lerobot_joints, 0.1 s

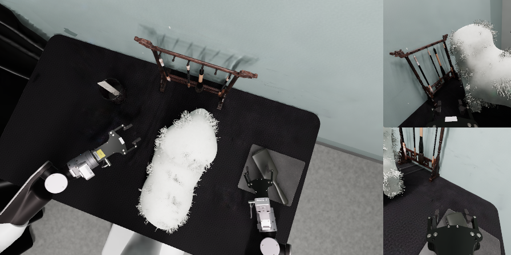R joints 8 48 -20 -86 28 5 15, 564 -298 109, 86 38 -33, 47 -83 28, 63. L joints -8 49 20 -106 -29 13 -13, 530 160 200, 79 -56 -24, -61 -74 -29, 46. Camera 570 -37 972, 6 2 -100, 35 -94 0
{"right_j1.pos": 8.4, "right_j2.pos": 47.8, "right_j3.pos": -19.6, "right_j4.pos": -86.0, "right_j5.pos": 27.9, "right_j6.pos": 4.6, "right_j7.pos": 14.8, "right_grip.pos": 92, "left_j1.pos": -8.0, "left_j2.pos": 49.3, "left_j3.pos": 20.2, "left_j4.pos": -106.3, "left_j5.pos": -29.3, "left_j6.pos": 12.8, "left_j7.pos": -13.4, "left_grip.pos": 68}

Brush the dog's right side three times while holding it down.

{"right_j1.pos": 8.5, "right_j2.pos": 50.7, "right_j3.pos": -18.6, "right_j4.pos": -86.2, "right_j5.pos": 29.6, "right_j6.pos": 6.9, "right_j7.pos": 17.5, "right_grip.pos": 91, "left_j1.pos": -8.9, "left_j2.pos": 51.8, "left_j3.pos": 18.7, "left_j4.pos": -109.5, "left_j5.pos": -31.9, "left_j6.pos": 15.3, "left_j7.pos": -16.4, "left_grip.pos": 64}
